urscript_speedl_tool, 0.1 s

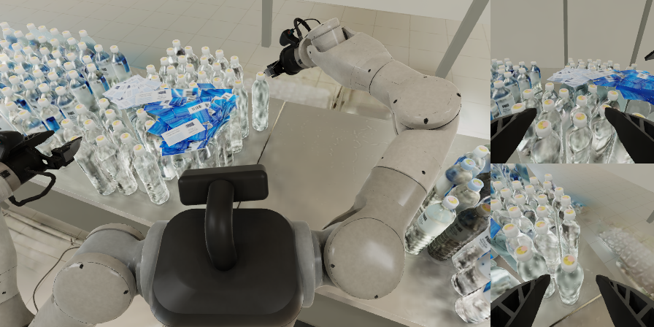R 73 564 841, -51 64 57, 74 0 67, 56. L -465 525 520, 31 26 91, 95 -2 -32, 82. Camera 844, -2 77 63, 100 3 0

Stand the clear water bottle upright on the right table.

speedl(in_tool([-0.009, -0.032, 0.199, 0.04, -0.03, -0.01]), a=5) # right
rq_move(82) # right
speedl(in_tool([0.000, 0.000, 0.000, 0.00, 0.00, 0.00]), a=5) # left
rq_move(0) # left
